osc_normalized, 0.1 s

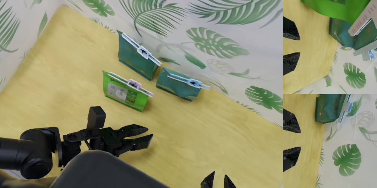R 194 -209 195, 81 22 -55, 25 -97 -1, 32. L 194 25 114, 62 -61 -50, -25 -76 60, 29. Camera 163 31 987, 15 9 -98, 52 -85 0

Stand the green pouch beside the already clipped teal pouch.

[-0.005, -0.005, -0.002, 0.000, 0.000, 0.000, 0.31, 0.000, 0.000, 0.000, 0.000, 0.000, 0.000, 0.36]
